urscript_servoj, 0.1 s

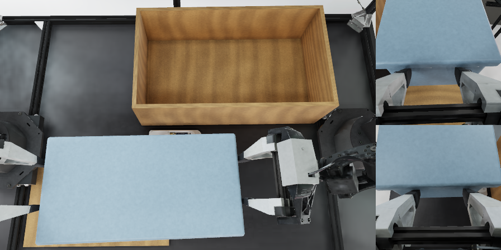R joints 26 -25 36 -34 37 47, -108 -115 270, -2 78 -62, 100 1 -2, 63. L joints -59 -45 45 48 65 -73, -116 230 293, -2 -79 -61, -100 -2 5, 63. Camera -159 -23 805, 28 1 -96, -1 -100 -1
servoj([0.4552, -0.4296, 0.6340, -0.5880, 0.6371, 0.8290]) # right
rq_move(0) # right
servoj([-1.0349, -0.7835, 0.7827, 0.8415, 1.1364, -1.2771]) # left
rq_move(0) # left

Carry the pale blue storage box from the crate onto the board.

servoj([0.4318, -0.2883, 0.5574, -0.7234, 0.5411, 0.9323]) # right
servoj([-1.2620, -0.7358, 0.8495, 0.9734, 1.2889, -1.5030]) # left
